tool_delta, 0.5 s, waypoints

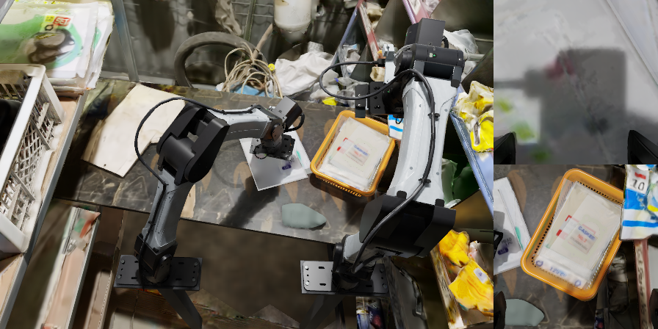R 289 571 526, 4 88 46, 100 -2 -5, 98. L 70 860 626, 11 93 35, 97 -2 -26, 75. Camera 883, -1 83 56, 100 1 0

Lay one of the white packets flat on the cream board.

R500500500500500500500 L473483497500498508499
